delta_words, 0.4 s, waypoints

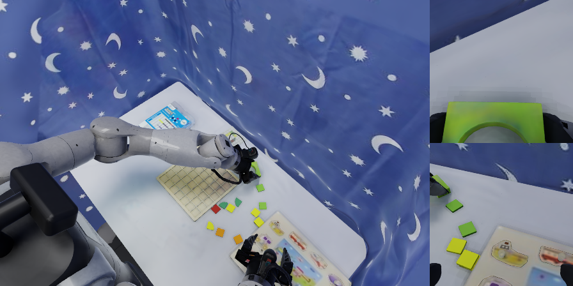R 147 840 174, 35 57 74, 90 3 -44, 82. L 143 969 477, 60 79 12, 20 0 -98, 60. Camera 984, 0 85 52, 100 0 0

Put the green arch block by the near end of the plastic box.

L left 1 up 11 near 1 tipaway 0 close 15
